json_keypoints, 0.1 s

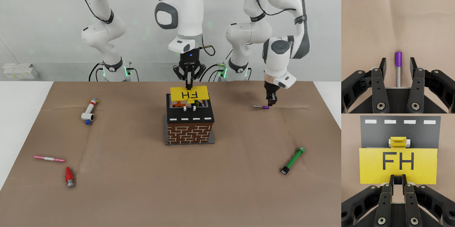R 437 43 261, 26 4 -96, 6 -100 -3, 18. L 356 492 59, 2 25 -97, 99 -12 -1, 44. Camera 1058 -40 876, -60 1 -80, 0 100 1
{"right": {"points": [405.4, 38.2, 376.8, 435.8, 62.1, 261.6, 438.0, 24.0, 260.6]}, "left": {"points": [353.3, 462.0, 175.5, 387.7, 488.1, 59.1, 324.2, 495.8, 59.7]}}

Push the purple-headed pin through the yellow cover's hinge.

{"right": {"points": [415.1, 43.0, 378.6, 450.4, 54.0, 264.0, 451.0, 33.6, 264.1]}, "left": {"points": [353.2, 461.8, 175.7, 387.5, 487.9, 59.3, 323.9, 495.7, 59.9]}}
